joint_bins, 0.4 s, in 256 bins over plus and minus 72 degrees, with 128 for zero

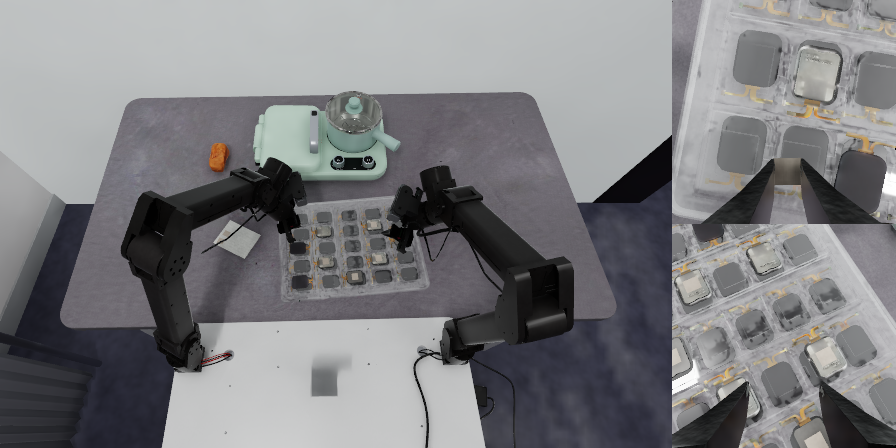R joints 12 80 53 -40 -29 -51, 283 -166 114, 22 54 -81, 92 -38 0, 43. L joints -28 107 71 -35 16 44, 331 68 50, 10 -38 -92, -97 -26 0, 16. Camera -145 -11 916, 48 -3 -88, -3 -100 2

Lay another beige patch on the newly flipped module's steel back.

126 127 128 127 127 128 125 125 132 133 126 129 131 29
